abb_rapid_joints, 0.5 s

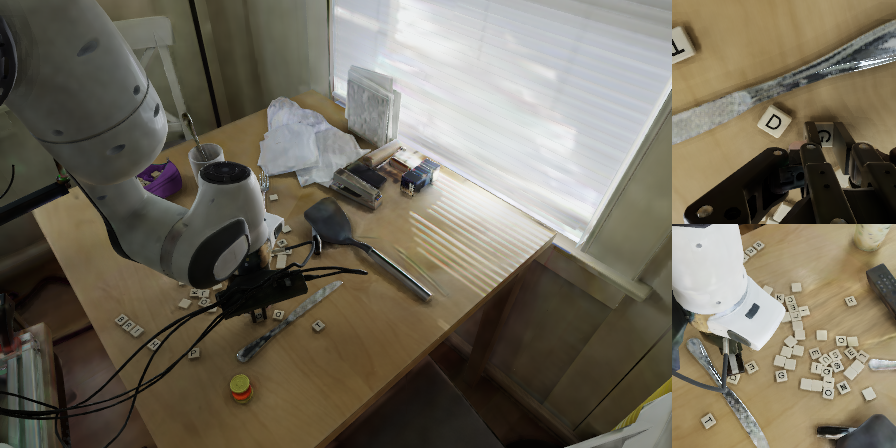R joints 2 29 9 -140 -24 168 -50, 445 128 15, 0 0 -100, -99 10 0, 17. Camera 352 -373 732, 33 63 -70, 88 -48 -1
MoveAbsJ [2.3,28.9,9.2,-139.7,-23.5,167.6,-49.8], vmax, fine, tool0;
g_MoveTo 17.0;

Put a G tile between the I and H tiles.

MoveAbsJ [5.8,20.9,9.4,-148.9,-19.2,169.5,-34.3], vmax, fine, tool0;
g_MoveTo 0.2;
